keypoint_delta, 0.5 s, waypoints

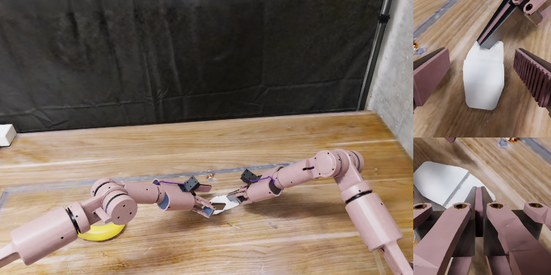R 55 748 615, -55 75 36, 55 0 83, 0. L 5 729 598, 70 58 42, 51 0 -86, 64. Camera 768, -2 65 76, 100 2 0

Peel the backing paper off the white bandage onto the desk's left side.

R500500500500500501500500501 L500508500500497504504498496
